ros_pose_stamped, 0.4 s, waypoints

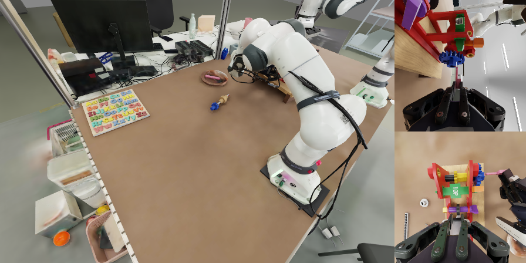R 445 -93 220, -7 -2 -100, 14 99 -3, 25. L 346 78 171, -92 -39 -6, -7 0 100, 15. Camera 4 1086 669, 47 -45 -76, -62 -78 7
right_pose: {position: {x: 0.4454, y: -0.0934, z: 0.2197}, orientation: {x: -0.069, y: -0.997, z: 0.014, w: 0.033}}
right_gripper: {position: 0.0252}
left_pose: {position: {x: 0.3461, y: 0.0782, z: 0.1708}, orientation: {x: 0.602, y: -0.412, z: -0.371, w: 0.575}}
left_gripper: {position: 0.0152}

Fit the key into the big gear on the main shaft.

right_pose: {position: {x: 0.4453, y: -0.0932, z: 0.2198}, orientation: {x: -0.068, y: -0.997, z: 0.014, w: 0.033}}
right_gripper: {position: 0.0255}
left_pose: {position: {x: 0.3470, y: 0.0772, z: 0.1637}, orientation: {x: 0.619, y: -0.452, z: -0.339, w: 0.546}}
left_gripper: {position: 0.0001}
